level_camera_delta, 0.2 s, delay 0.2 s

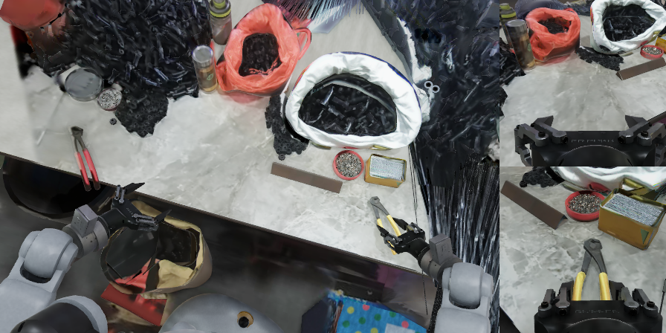R 395 1110 241, -29 71 64, 91 1 41, 50. L -235 962 280, 56 58 59, 73 -1 -68, 102. Camera 1143, 0 94 35, 100 0 0

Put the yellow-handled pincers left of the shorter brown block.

R501470503501499500459
